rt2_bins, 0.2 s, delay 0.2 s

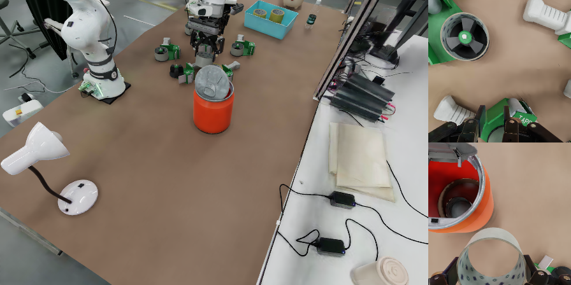R 441 -331 243, 1 -26 -97, -99 -13 3, 81. L 318 107 123, 0 -16 -99, -5 -99 16, 29. Camera 850 -1141 863, -22 54 -81, 89 45 6

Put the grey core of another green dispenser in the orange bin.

0 145 121 133 122 126 123 88 132 151 129 137 129 126 174
